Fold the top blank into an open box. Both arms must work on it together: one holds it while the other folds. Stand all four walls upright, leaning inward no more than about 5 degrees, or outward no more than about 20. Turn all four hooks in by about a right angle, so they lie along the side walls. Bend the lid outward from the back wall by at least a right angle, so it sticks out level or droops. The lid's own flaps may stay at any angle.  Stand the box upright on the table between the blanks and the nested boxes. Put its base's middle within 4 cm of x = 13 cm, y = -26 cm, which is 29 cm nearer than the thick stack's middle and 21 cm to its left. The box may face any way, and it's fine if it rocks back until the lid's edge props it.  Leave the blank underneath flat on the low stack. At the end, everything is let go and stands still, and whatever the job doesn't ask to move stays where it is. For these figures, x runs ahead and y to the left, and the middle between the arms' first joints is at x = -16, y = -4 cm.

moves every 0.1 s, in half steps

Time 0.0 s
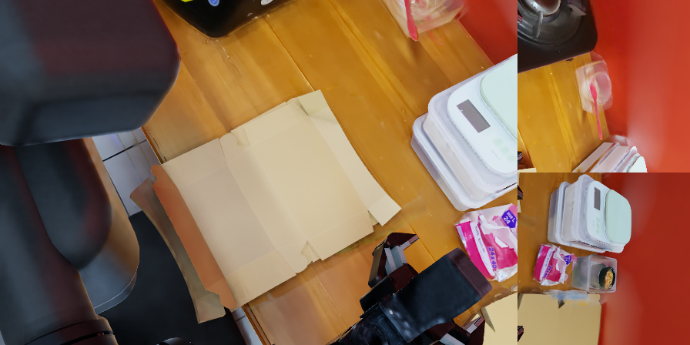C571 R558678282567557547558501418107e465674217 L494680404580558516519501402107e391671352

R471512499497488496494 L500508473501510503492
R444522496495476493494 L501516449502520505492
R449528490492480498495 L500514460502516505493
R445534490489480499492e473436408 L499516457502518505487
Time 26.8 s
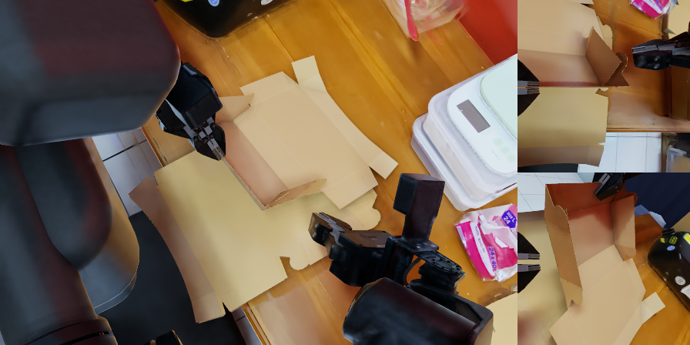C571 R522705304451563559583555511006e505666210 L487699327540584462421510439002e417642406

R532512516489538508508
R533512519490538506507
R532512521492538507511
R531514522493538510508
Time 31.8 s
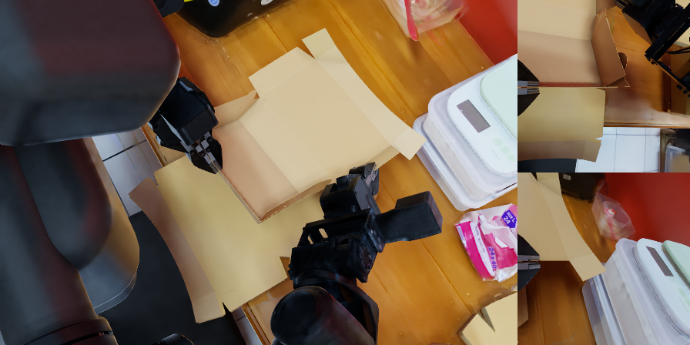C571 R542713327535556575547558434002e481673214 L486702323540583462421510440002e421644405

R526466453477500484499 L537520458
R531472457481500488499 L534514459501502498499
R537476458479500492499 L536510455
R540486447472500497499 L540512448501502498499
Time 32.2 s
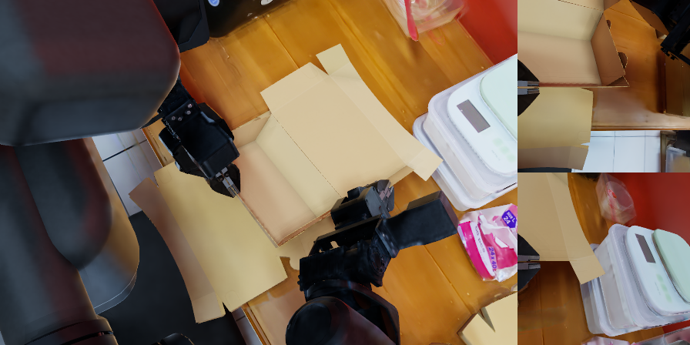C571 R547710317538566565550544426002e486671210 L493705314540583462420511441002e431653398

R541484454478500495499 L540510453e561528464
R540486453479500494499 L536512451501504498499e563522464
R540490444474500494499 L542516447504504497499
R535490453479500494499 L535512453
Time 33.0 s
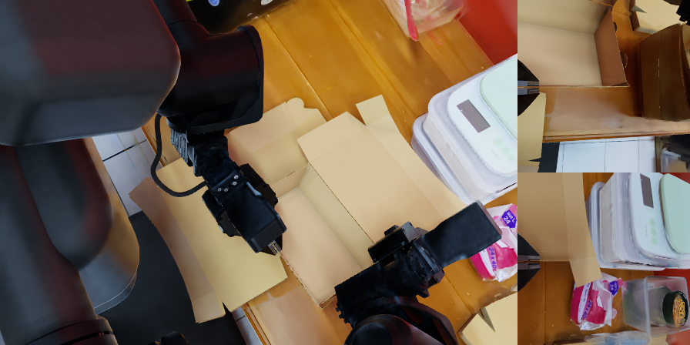C571 R559708298545579543554514417002e497667207 L506710296542583462420514442002e450661383

R525502446472496484499 L532520449
R520500461481496488499 L522514462
R517502462481496488499 L522516462501502498499
R522508448472496484499 L529522452502504496499e543496464
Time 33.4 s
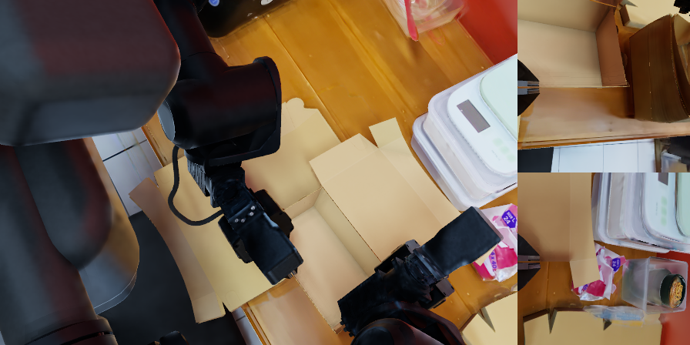C571 R563709288552580529556494418002e499665204 L513714287543582463419516443002e457663374

R526512439467496481499 L532524440e550494454
R524514443467494481499 L532526446504502497499
R520518447469494482499 L530528450
R519522449468494484499 L527532451503502499499
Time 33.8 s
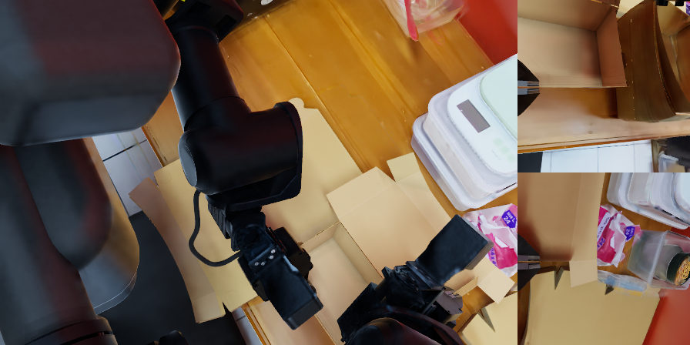C571 R568712277561578513556469424002e502662201 L519719276544582463419518445002e464662365

R514534460468494488499 L521538463
R511544470471494492499 L516540472
R503530486482496495499 L508528488
R502526492487496498499 L504526493
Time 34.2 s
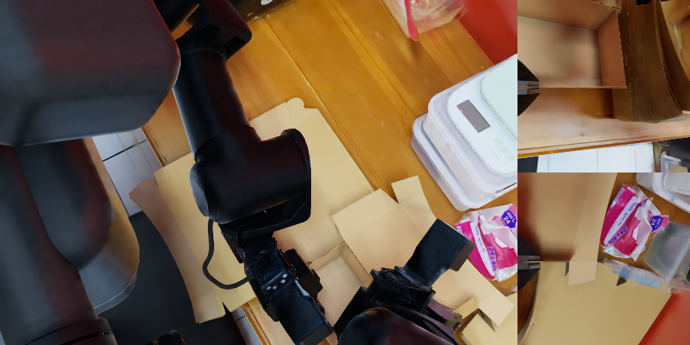C571 R570719272565576503557454431002e504661202 L522725272543582463419518445002e467663360

R503528495486496497499 L503528495
R501532494486498497499 L500530496
R500522496490498497499 L497522496
R502518496 L497518496
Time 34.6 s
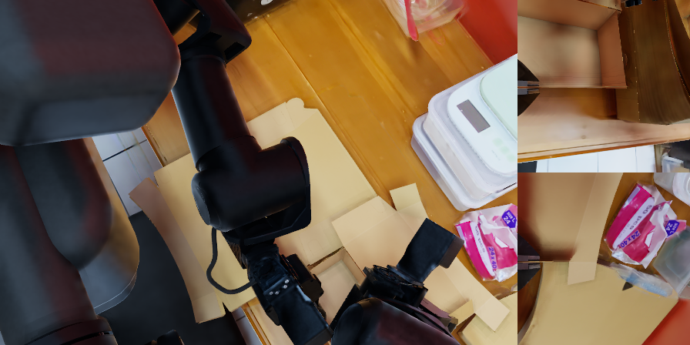C571 R570724271566575499557448437002e505662205 L523730271544582464419519445002e467663359

R503516499 L497516496
R502514496496500500499 L497516496
R502512496e511496501 L497514496500502500499
R501510498e511494501 L496512498
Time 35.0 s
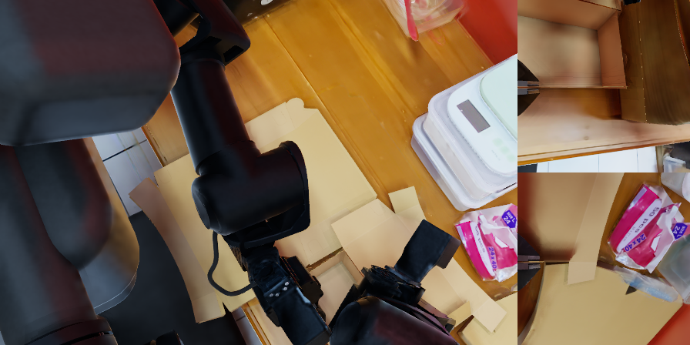C571 R570727271566575497557447438002e506662205 L523733271544582464418519445002e467663359

R503510499 L497510496
R503510499496500498499 L497512496
R501508498 L497508496
R501504498 L496504498e492508494
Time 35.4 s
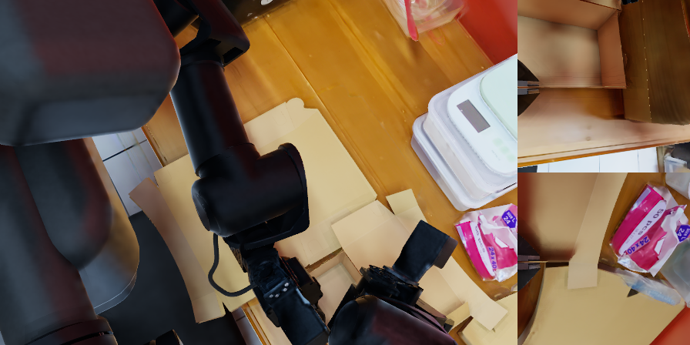C571 R570729271567574497557446438002e507662205 L523735271544582464418519446002e466664358

L497502496e492508494
L496500496
L497500496
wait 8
R500500500500500500517 L498500499500500500517
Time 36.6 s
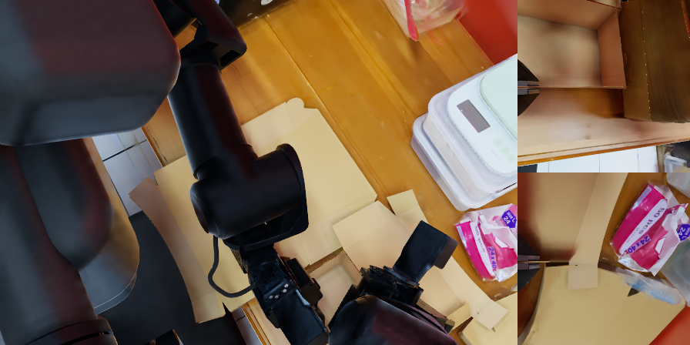C571 R570729271567574496557445438003e507662206 L523735270543582463418519446003e466664358

R500500500500500500517 L498500499500500500517
R500500500500500500514 L500500500500500500514
hold
hold
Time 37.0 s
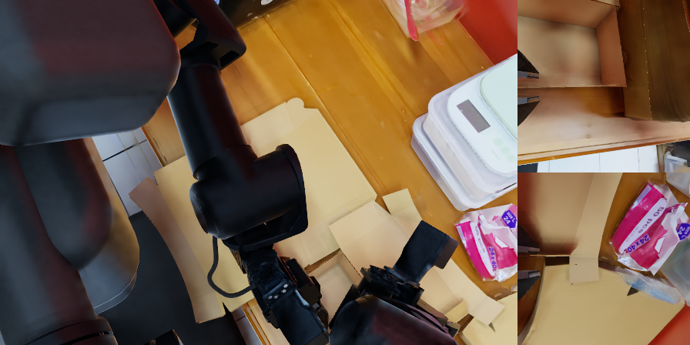C571 R570729271567574496557445438017e507662206 L523735270543582463418519446018e465664358

hold
hold
R496488512 L492478507
R496474521 L483456516
R498454535 L478434527
